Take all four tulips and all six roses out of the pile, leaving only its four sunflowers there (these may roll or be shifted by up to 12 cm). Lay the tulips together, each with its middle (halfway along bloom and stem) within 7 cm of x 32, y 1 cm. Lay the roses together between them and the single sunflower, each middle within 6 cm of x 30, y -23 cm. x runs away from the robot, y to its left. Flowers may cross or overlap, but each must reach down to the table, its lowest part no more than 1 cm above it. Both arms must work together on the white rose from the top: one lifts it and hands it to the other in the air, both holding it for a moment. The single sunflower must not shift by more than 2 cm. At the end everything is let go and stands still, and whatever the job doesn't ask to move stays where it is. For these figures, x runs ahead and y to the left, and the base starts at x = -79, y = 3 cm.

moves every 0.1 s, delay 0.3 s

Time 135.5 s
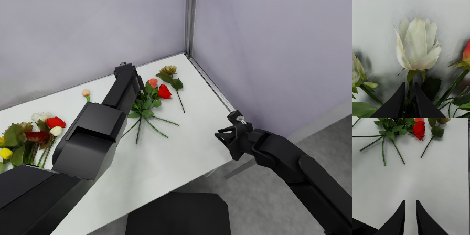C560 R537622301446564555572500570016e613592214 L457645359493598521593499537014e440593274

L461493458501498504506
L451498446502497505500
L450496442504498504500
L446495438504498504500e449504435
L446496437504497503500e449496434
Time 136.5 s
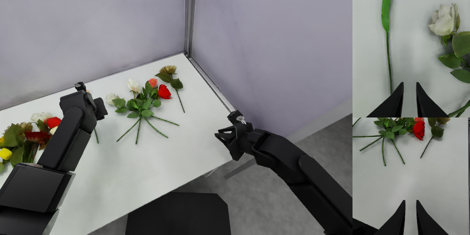C560 R537622301446564555572500570016e613592214 L423637319488595529591499542018e410596232

L450493436502499504500e473463430
L448492436501499505500
L450492437502497504500
L450493436501498505500
L450494437500498505500
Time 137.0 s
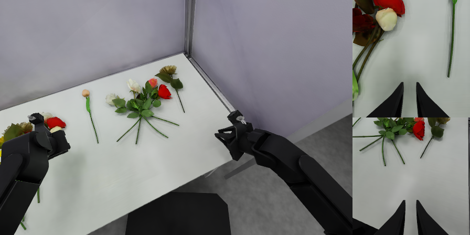C560 R537622301446564555572500570016e613592214 L399636290485593535589497546018e398585199

L455497445500498504500
L460501452500498503500
L469509461498498503500
L477515467497498502500
L490517481
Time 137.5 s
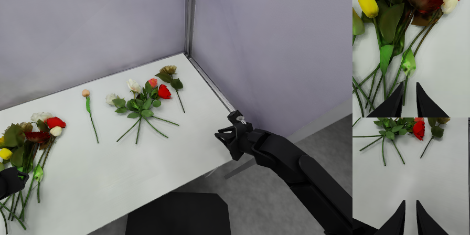C560 R537622301446564555572500570016e613592214 L378634266481589541588497547018e397570175

L494516485497498500500
L498512491
L501509495
L502505496
L501502499e504503499
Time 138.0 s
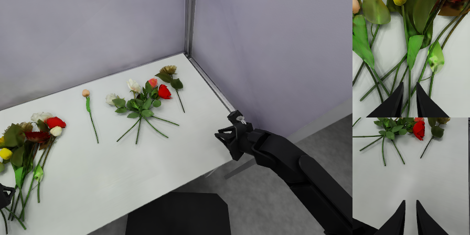C560 R537622301446564555572500570016e613592214 L372640258478590539587499550018e398567170

hold
hold
L498499499
L498499499
L498499499
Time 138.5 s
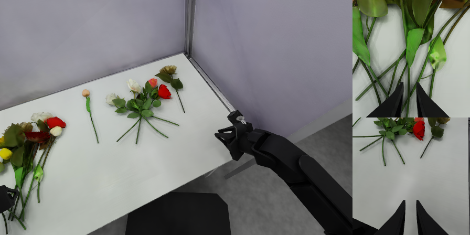C560 R537622301446564555572500570016e613592214 L373642258479590539587499549018e399568170

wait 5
L500501500
L500503500
L502507500
L503511501
L505515501
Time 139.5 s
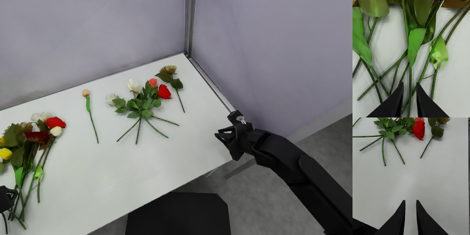C560 R537622301446564555572500570016e613592214 L372643257478590538587500549018e399569170

L506518499
L505515498
L504512499
L503508500
L504506500
